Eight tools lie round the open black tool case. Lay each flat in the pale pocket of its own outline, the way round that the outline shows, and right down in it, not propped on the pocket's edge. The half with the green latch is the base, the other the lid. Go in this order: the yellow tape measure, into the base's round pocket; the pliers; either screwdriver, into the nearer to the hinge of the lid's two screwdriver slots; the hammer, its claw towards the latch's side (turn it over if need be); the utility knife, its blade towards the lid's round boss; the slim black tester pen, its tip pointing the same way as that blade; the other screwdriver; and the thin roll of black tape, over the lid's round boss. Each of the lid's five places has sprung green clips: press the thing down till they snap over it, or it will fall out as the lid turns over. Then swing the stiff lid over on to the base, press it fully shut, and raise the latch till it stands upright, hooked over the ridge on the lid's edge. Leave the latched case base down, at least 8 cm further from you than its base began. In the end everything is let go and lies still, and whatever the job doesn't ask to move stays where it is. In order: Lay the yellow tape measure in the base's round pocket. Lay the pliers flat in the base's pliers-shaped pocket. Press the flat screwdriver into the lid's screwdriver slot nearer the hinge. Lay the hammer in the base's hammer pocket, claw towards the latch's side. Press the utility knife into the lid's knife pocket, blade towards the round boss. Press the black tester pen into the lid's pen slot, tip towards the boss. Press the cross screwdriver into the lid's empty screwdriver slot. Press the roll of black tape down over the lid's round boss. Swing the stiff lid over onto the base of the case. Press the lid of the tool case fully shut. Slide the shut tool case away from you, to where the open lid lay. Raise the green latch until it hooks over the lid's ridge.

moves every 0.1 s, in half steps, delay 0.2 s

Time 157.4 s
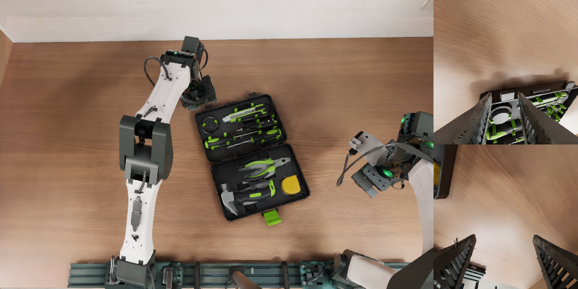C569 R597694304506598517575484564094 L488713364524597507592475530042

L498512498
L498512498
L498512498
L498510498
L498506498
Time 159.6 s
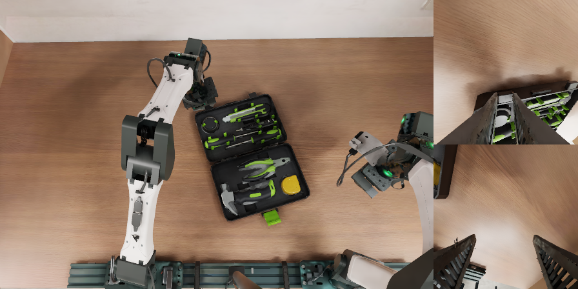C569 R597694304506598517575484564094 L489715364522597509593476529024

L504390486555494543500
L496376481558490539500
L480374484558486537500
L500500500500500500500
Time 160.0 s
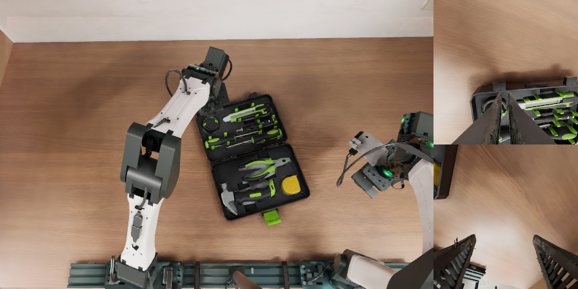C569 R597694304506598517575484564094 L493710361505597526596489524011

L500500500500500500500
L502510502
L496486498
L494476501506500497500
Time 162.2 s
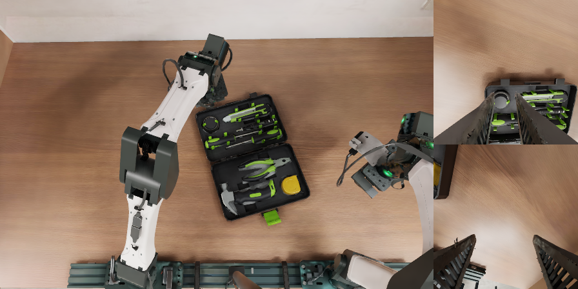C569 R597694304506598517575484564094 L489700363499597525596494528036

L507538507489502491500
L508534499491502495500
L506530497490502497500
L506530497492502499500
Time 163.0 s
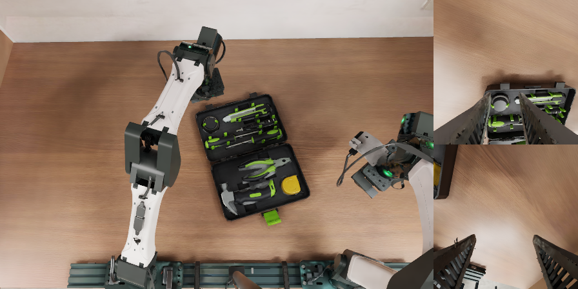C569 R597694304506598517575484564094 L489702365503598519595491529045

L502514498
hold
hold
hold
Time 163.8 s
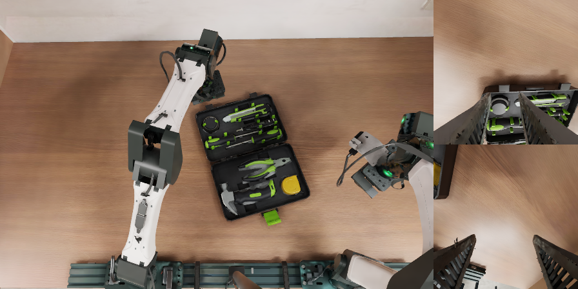C569 R597694304506598517575484564094 L489705365504599516595492529045

L500510498
L500520496496500502500
L501536490492500503500
L503548490489500505500
L503548492492500503500
L505540494494500501500
L507530495
L507530495496500502500
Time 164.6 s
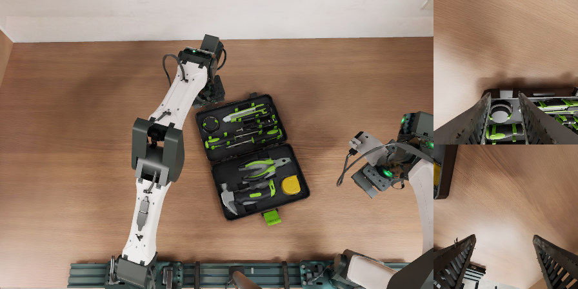C569 R597694304506598517575484564094 L489712364503599511596494529045

L505526494
L504518496
L506510497
L506508499
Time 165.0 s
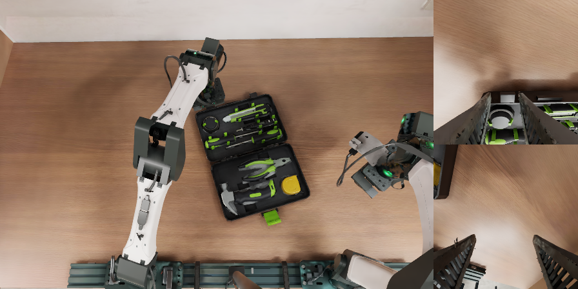C569 R597694304506598517575484564094 L489715364502600509596496529045

L506506499
L506506499
L504506498
L502506498
L502506496
L501506494
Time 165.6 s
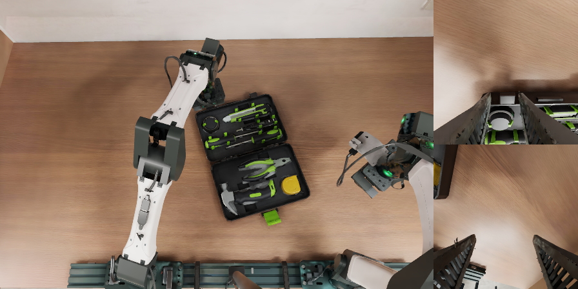C569 R597694304506598517575484564094 L489715364502600509595495529045

L501506494
L500504496
hold
hold
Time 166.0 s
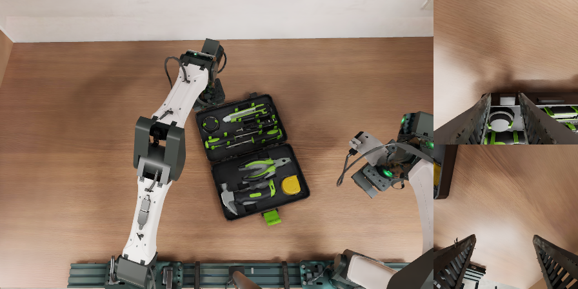C569 R597694304506598517575484564094 L489716364502600509595495530045

L502500498500502500466
L502500498500502500466
L500500500500500500483
L496500500500500502487
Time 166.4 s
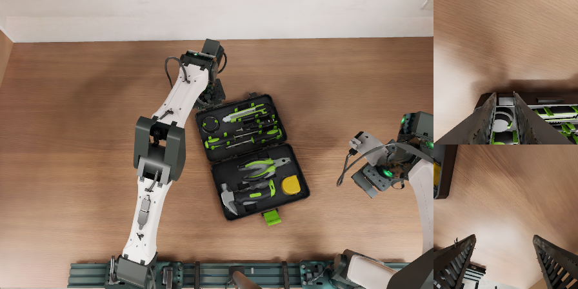C569 R597694304506598517575484564094 L490716364503600509595495530026

L496500500500500502487
L496500500500500502487
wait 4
L498494498
L498488498502500504490
L494480497509500505490
L492468497513498508490
L487456492519498510490
L485442492525498513490
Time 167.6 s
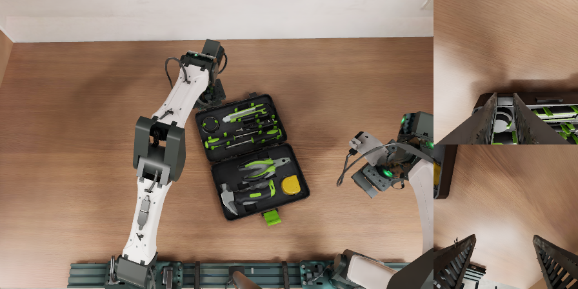C569 R597694304506598517575484564094 L490716364502599511595495530025

L485424492534498516490
L487410494542500519490
L490396497550502522490
L493390495552502524490
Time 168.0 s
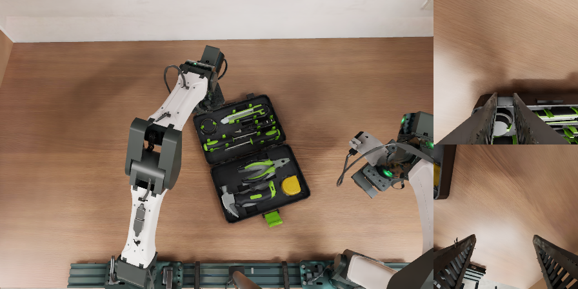C569 R597694304506598517575484564094 L488714362498598520595495532025

L493394491552502524490
L495400489552502524490
L496402485550502524490
L498406482548502524490
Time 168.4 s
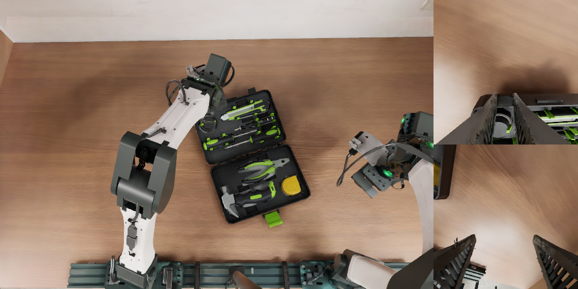C569 R597694304506598517575484564094 L488705361492591540595495532025

L499406478546502523490
L499408474544502523490
L499412470544500523490
L500414466543500525490
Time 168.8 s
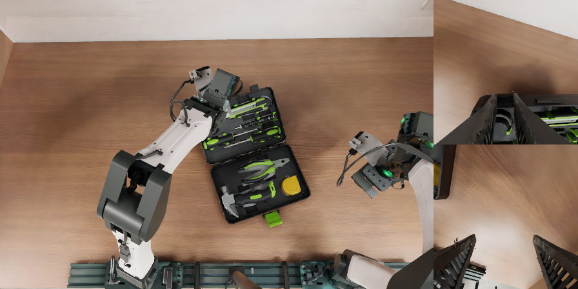C569 R597694304506598517575484564094 L489695358485577562595495530025

L501418460541500525490
L501422458541500525490
L501428454541500525490
L502434452539498527490
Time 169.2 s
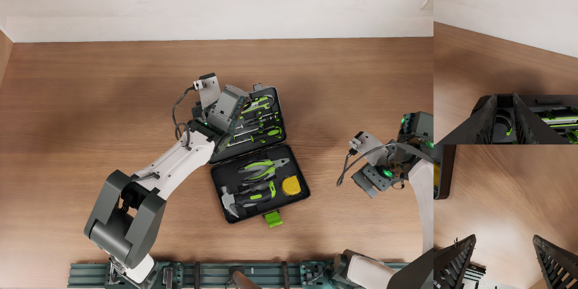C569 R597694304506598517575484564094 L491686353479560577595495529025

L502442448537498526490
L502448446535498526490
L504454444533498528490
L507462442531498528490
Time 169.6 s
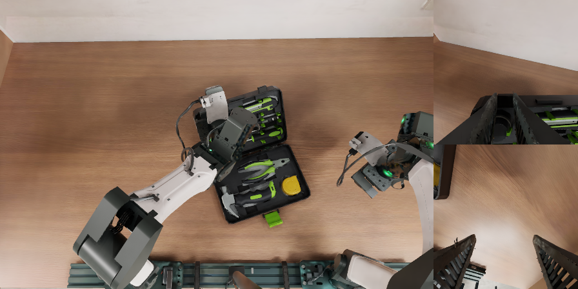C569 R597694304506598517575484564094 L493679346476540588596496528025

L513462443528500523490
L519460444524500519490
L522464448516502516490
L528468453513506514490
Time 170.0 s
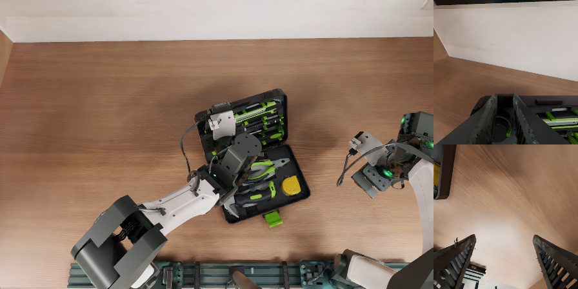C569 R597694304506598517575484564094 L495673339473519594596496528025

L528470467507510511490
L531474477503512508490
L528476485501512506490
L527476489502514504490
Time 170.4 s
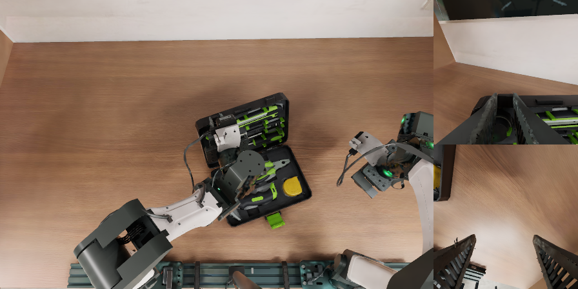C569 R597694304506598517575484564094 L496671333470512595595498531025

L527476491502514504490
L527476493502514504490
L527476493502514504490
L527476493502514504490
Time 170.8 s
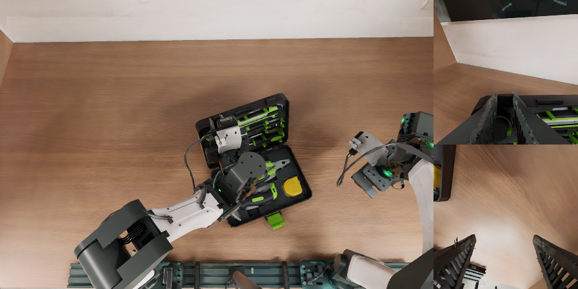C569 R597694304506598517575484564094 L496671332469511594595499531025

L525478495502514504490
L523480497500514502490
L516480500500510502490
L510482503500508500490
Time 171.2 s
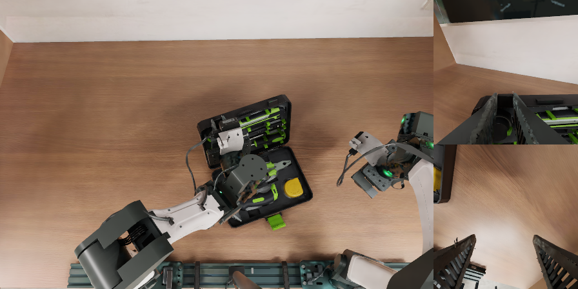C569 R597694304506598517575484564094 L498670331471510595596500529025

L504484504
L498486504
L494488503
L494490503502496498490
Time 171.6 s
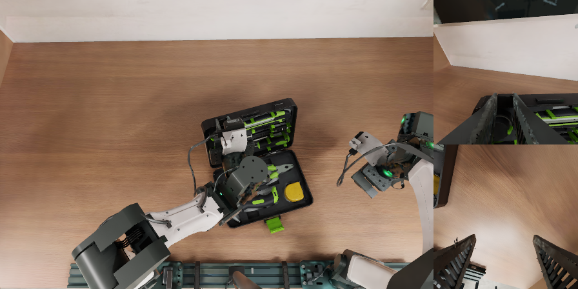C569 R597694304506598517575484564094 L500670331476511596597501524025

L492490503502494496490
L492490503502494498490
L494490503504494496490
L494490503504494496490
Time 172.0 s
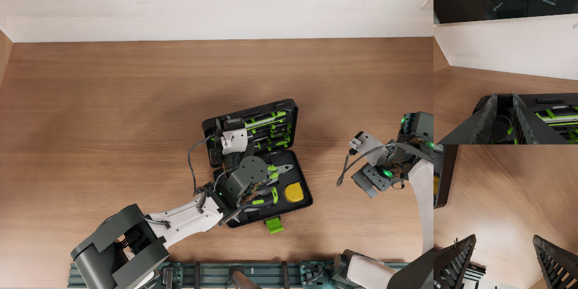C569 R597694304506598517575484564094 L501670331477512597597502523025

L494492503502496498490
L494492503
L496492504
L496492504
L496492502
L496492502
L498492502
L498494502
L498494500
L496496500
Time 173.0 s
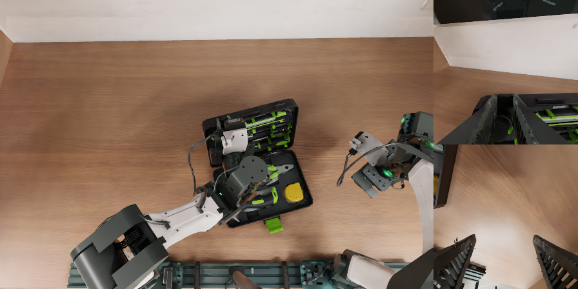C569 R597694304506598517575484564094 L501669331477512597597502523025

L496496500
L496496500
L496496500
L496496500
L496496500
L496496500
L496496500
L496496500
L498496500
L498496500502496496514
L498496500502496498512
L498502500500498498508
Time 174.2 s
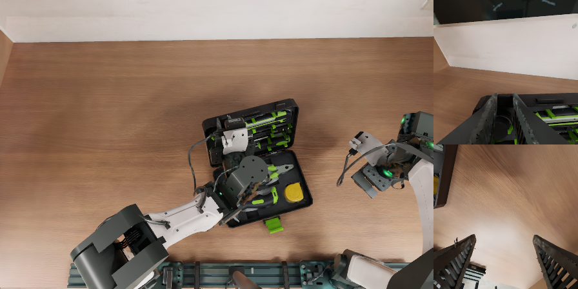C569 R597694304506598517575484564094 L501669331477511597597502523026

L502554496489506511500
L508576499484510514500
L508572499484510514500
L512550501489510509500
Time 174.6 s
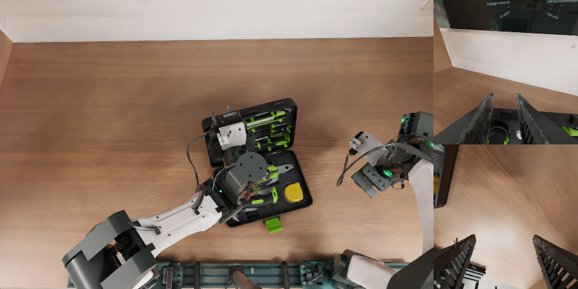C569 R597694304506598517575484564094 L499659332473506596596492528036

L512516503494508499500
L517474510493510487500
L524440517491514477500
L535420530481516460500
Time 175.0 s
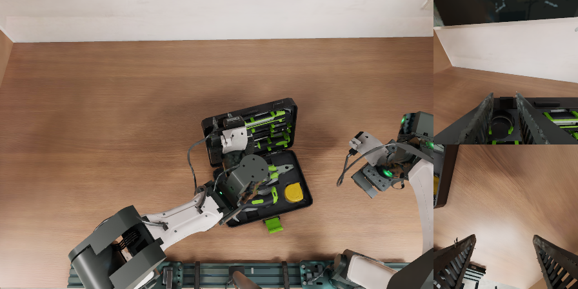C569 R597694304506598517575484564094 L500669331475512596597504525036

L542422539469518450500
L537458543452516446500
L536488540438514447500
L537506547432510446495
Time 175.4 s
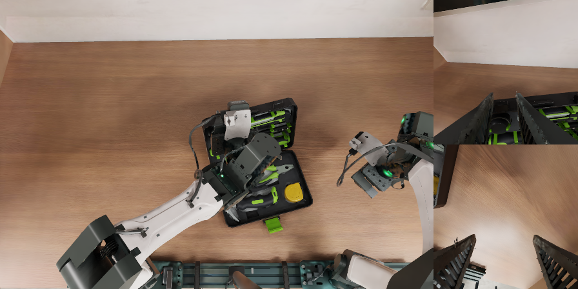C569 R597694304506598517575484564094 L502665334480530593598508519036

L545522549427508449495
L546526554425506451492
L548522556425504451494
L529516544436500458493
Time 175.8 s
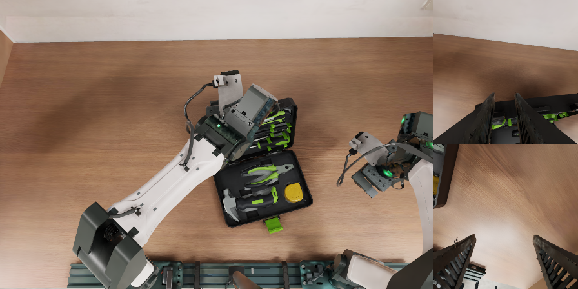C569 R597694304506598517575484564094 L502667341489571569599499516030

L508514531448496466500
L500526514465494476490
L503536512480494484492
L517546510489496489491
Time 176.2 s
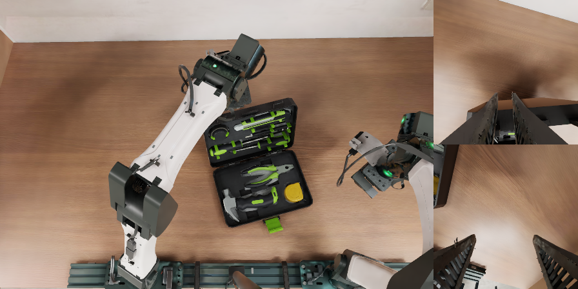C569 R597694304506598517575484564094 L502672347498593537597493521020

L529550513495498493494
L527538509501498494500
L521528496
L513508473500496498500
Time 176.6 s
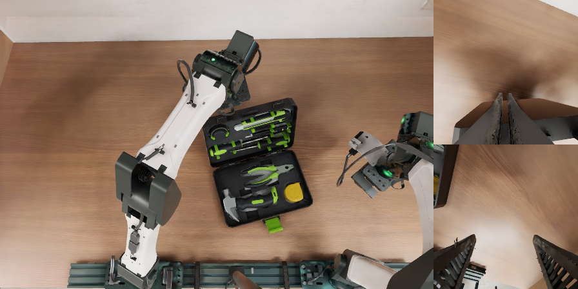C569 R597694304506598517575484564094 L504678349502595532597490524009

L513490457
L517472444506494499500
L522462428506494501500
L532466417506494505500
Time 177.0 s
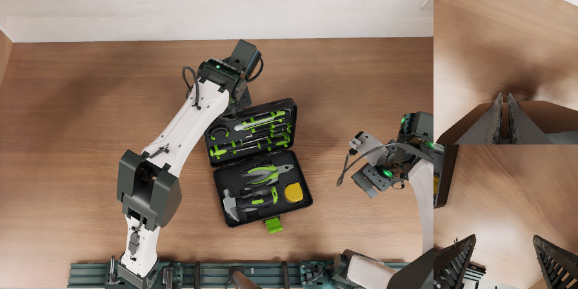C569 R597694304506598517575484564094 L504682347501595532596491526008

L534474411501494508500
L536486401499492510500
L534492395497492510500
L539504386495494507500
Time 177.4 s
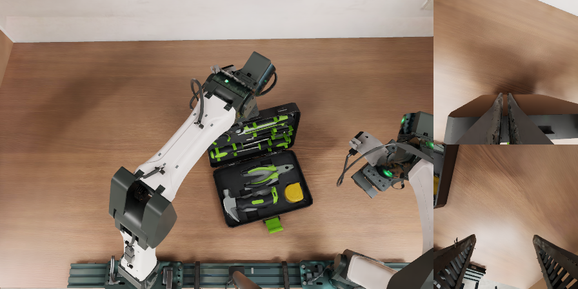C569 R597694304506598517575484564094 L507675338495592538596494528008

L544516376491498505500
L546530378488498501500
L546542380484500498500
L542550384482498498500
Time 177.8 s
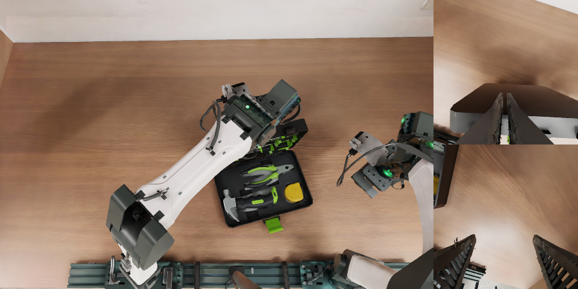C569 R597694304506598517575484564094 L510672326487590542595499531008

L535548389482498496500
L532544395483496494500
L530538401483496490500
L529540405481496488500
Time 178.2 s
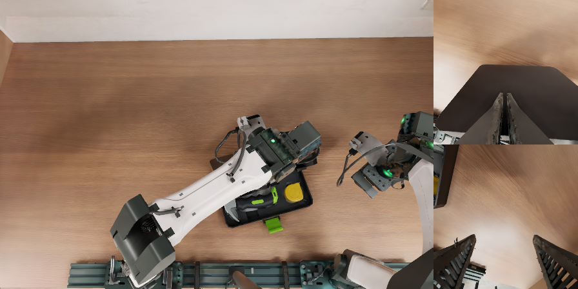C569 R597694304506598517575484564094 L517679308486592537596503528008

L527546404479496488500
L526554410477496487500
L526558416475498487500
L522558432477498487500
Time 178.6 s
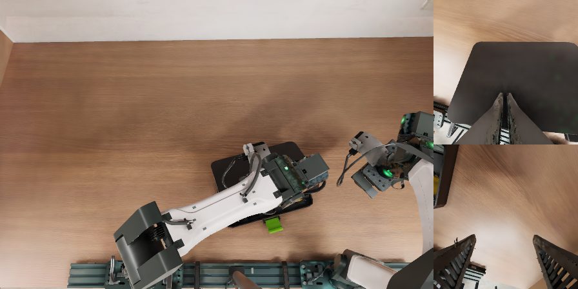C569 R597694304506598517575484564094 L521689292486595527596506528008

L521556444479498488500
L515554457483498490500
L512552465487498492500
L511544475491498495500
